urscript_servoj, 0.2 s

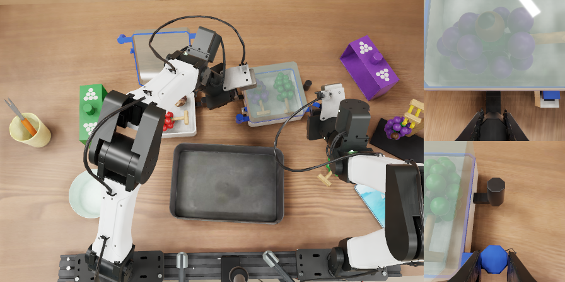R joints 0 95 27 30 -7 -6, 377 -232 52, 77 12 -63, 15 -99 0, 18. L joints -25 131 94 -33 29 54, 425 -23 39, 7 -56 -82, -99 -14 1, 18. Camera 28 34 902, 30 0 -95, -2 -100 -1
servoj([-0.0040, 1.6664, 0.4662, 0.5193, -0.1259, -0.0994]) # right
rq_move(207) # right
servoj([-0.4312, 2.2934, 1.6336, -0.5703, 0.5033, 0.9399]) # left
rq_move(207) # left

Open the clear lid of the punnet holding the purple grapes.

servoj([0.0047, 1.5800, 0.5573, 0.3158, -0.1082, -0.1068]) # right
rq_move(219) # right
servoj([-0.4311, 2.2989, 1.6369, -0.5827, 0.4933, 0.9325]) # left
rq_move(220) # left
